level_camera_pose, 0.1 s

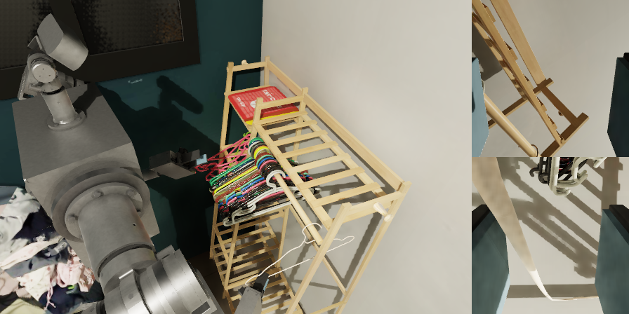R 86 879 409, 44 -6 89, -8 -100 -3, 30. L -120 640 714, 91 -42 -4, -39 -80 -46, 41. Camera 955, 0 67 74, 100 0 0
R522720352544494589492400497030 L470660428591458496461420454041

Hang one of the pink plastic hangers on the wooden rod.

R520720350544493589492400496029 L470660428591458496461420454042
